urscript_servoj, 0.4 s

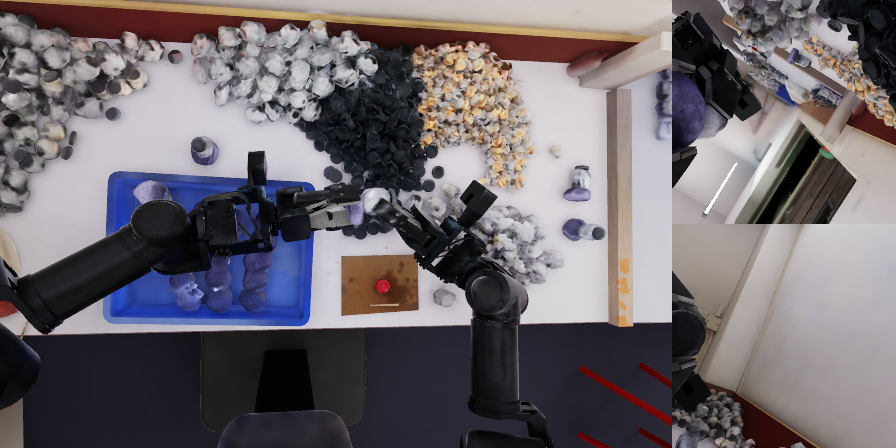R joints 17 -17 -8 -95 -65 49 60, 343 -151 220, 48 82 30, 42 8 -90, 39. L joints -31 32 -74 -84 156 34 -6, 336 -110 216, 14 -99 -1, 53 7 84, 56. Camera 322 -5 854, -2 -12 -99, 0 -99 12
servoj([0.2942, -0.2997, -0.1466, -1.6576, -1.1386, 0.8509, 1.0475]) # right
rq_move(161) # right
servoj([-0.5433, 0.5571, -1.2865, -1.4702, 2.7263, 0.5875, -0.1052]) # left
rq_move(121) # left

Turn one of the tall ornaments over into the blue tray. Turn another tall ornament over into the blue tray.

servoj([0.2941, -0.2992, -0.1471, -1.6575, -1.1372, 0.8514, 1.0475]) # right
rq_move(106) # right
servoj([-0.5431, 0.5556, -1.2848, -1.4691, 2.7272, 0.5912, -0.1107]) # left
rq_move(142) # left
